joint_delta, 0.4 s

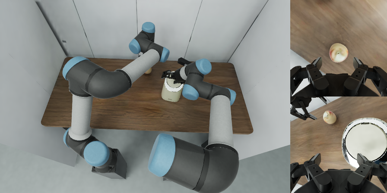R joints -199 -107 127 -121 -58 -9, 445 -123 189, 31 45 -84, -4 -88 -48, 85. L joints -211 -61 79 -108 -90 108, 650 10 117, 0 -1 -100, -65 76 -1, 75. Camera -151 9 1010, 50 1 -87, 4 -100 1

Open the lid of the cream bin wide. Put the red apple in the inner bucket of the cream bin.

R502502503494500504500 L501502500501501502500
